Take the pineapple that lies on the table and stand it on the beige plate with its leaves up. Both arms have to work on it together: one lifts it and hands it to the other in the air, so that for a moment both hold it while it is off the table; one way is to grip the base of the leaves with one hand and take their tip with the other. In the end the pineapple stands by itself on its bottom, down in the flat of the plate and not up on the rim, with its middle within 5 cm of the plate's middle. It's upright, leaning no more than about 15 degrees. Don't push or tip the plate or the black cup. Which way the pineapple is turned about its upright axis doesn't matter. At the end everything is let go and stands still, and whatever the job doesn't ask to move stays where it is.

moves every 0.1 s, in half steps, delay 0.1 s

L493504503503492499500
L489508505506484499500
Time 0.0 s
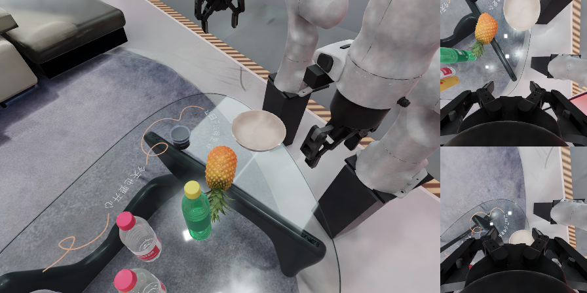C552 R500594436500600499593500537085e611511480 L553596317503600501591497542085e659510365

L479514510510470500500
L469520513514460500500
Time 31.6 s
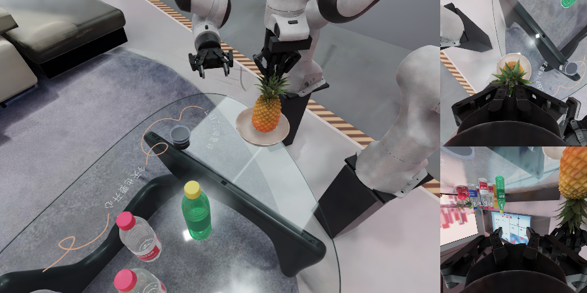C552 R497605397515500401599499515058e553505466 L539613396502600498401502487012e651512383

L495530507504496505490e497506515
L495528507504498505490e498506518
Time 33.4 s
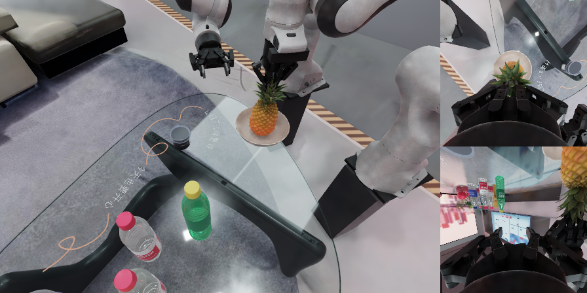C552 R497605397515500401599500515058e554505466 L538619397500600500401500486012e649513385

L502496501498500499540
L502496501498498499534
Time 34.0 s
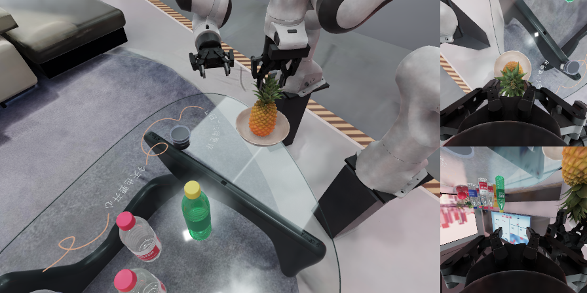C552 R497605397515500401599500515058e554505466 L538616397500600500401500486055e651514386

L503362495
L506354495
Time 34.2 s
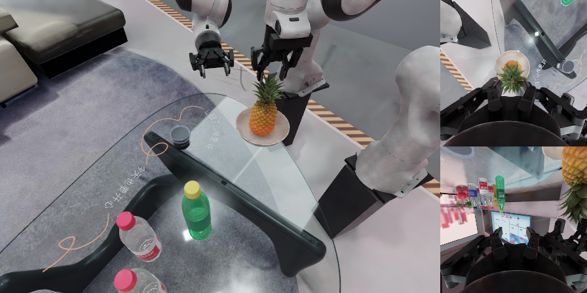C552 R497605397515500401599500515058e554505466 L537608397499600501401500485055e654515386

L509394494
L507438493
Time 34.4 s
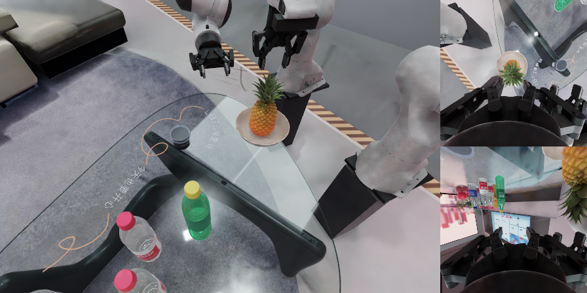C552 R497605397515500401599500515058e554505466 L537598398499600501401499485055e656516387

L508476491
L510496490496500495500
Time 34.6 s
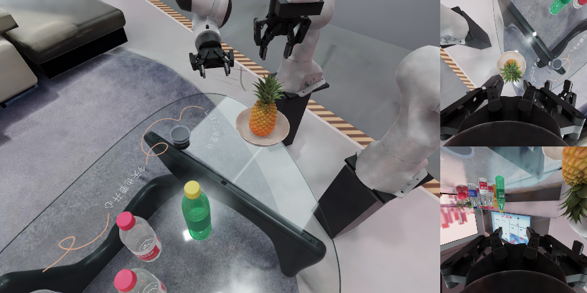C552 R497605397515500401599500515058e554505466 L537593398497600501401498486055e658517387

L508498488497500493500
L507498490497500493500
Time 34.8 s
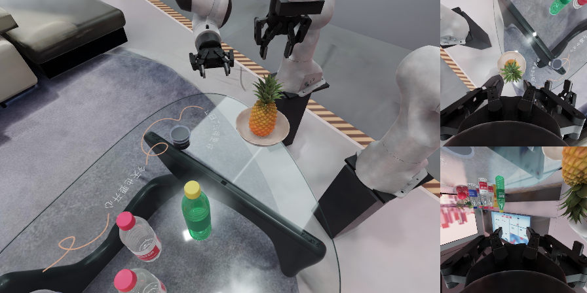C552 R497605397515500401599500515058e554505466 L537593398498600501401498486055e658517387

L505498493e495494494
Le495494494
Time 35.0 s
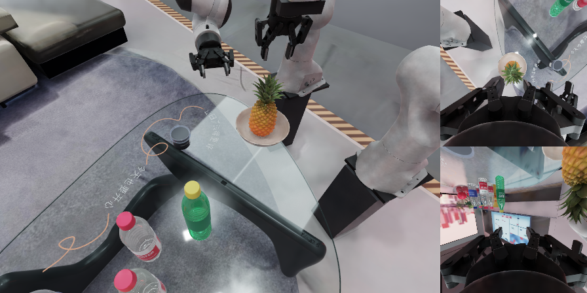C552 R497605397515500401599500515058e554505466 L538593397499600499401499486055e658517387

hold
hold
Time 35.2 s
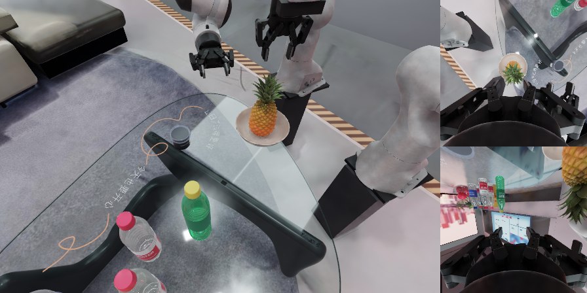C552 R497605397515500401599500515058e554505466 L538593396500600500401500486055e658517386

hold
hold
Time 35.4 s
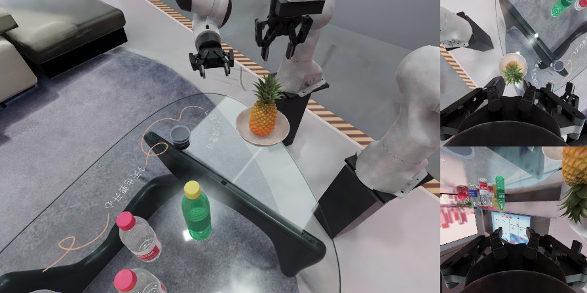C552 R497605397515501401599500515058e554505466 L538593397500600500401500486055e657516386

hold
hold
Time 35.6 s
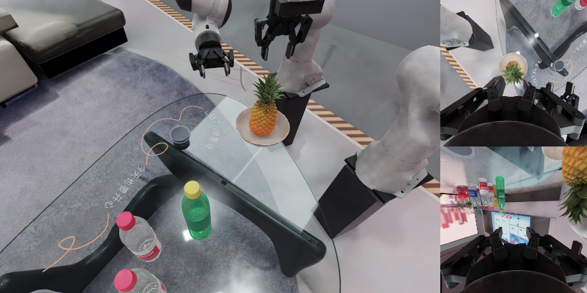C552 R497605397515501401599500515058e554505466 L538592397501600500401501486055e657516386

hold
hold
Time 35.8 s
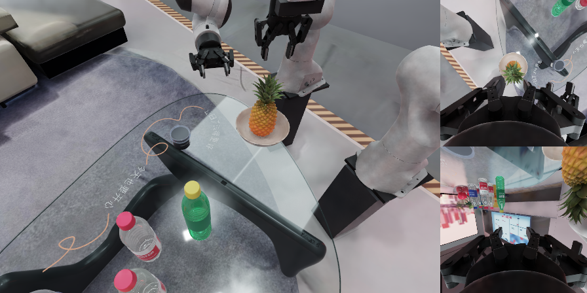C552 R497605397515501401599500515058e554505466 L538592397501600500401501486055e657516386

hold
hold
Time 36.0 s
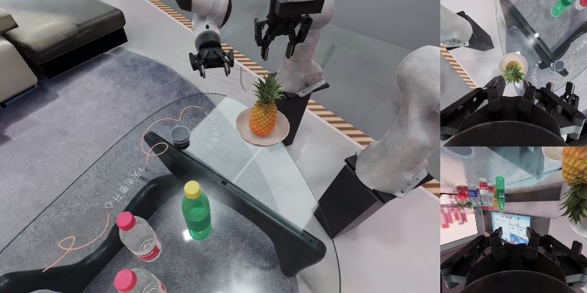C552 R497605397515501401599500515058e554505466 L538592397501600500401501486055e657516386

hold
hold
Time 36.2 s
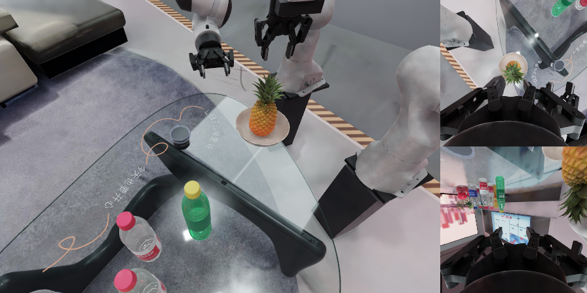C552 R497605397515501401599500515058e554505466 L538592397501600500401501486055e657516386

hold
hold
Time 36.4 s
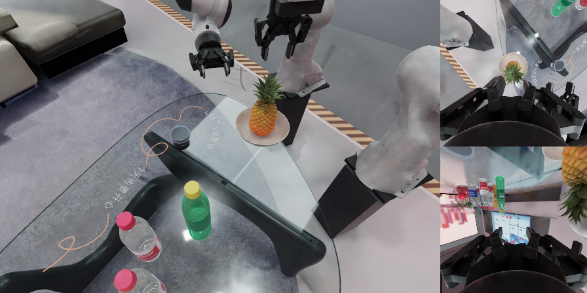C552 R497605397515501401599500515058e554505466 L538592397501600500401501486055e657516386

hold
hold
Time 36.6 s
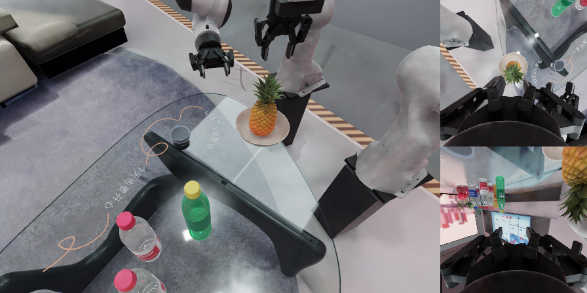C552 R497605397515501401599500515058e554505466 L538592397501600500401501486055e657516386

hold
hold
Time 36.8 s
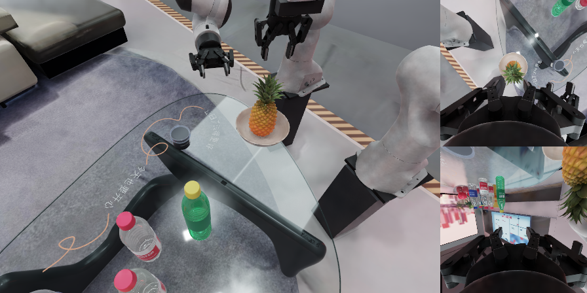C552 R497605397515501401599500515058e554505466 L538592397501600500401501486055e657516386

done
